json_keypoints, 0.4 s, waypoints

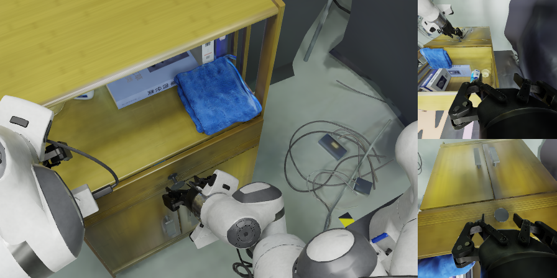R 396 76 71, 74 8 -66, 2 99 14, 81. L 345 357 526, 46 0 -89, 1 100 1, 87. Camera -83 256 1197, 44 -24 -87, -48 -88 0
{"right": {"points": [306.3, 66.0, 150.5, 394.7, 26.2, 63.8, 396.6, 125.6, 78.3]}, "left": {"points": [289.5, 357.3, 632.4, 345.3, 411.0, 526.2, 344.2, 303.8, 525.6]}}

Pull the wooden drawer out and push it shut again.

{"right": {"points": [314.6, 73.0, 141.0, 403.8, 54.1, 57.2, 403.6, 114.5, 65.6]}}
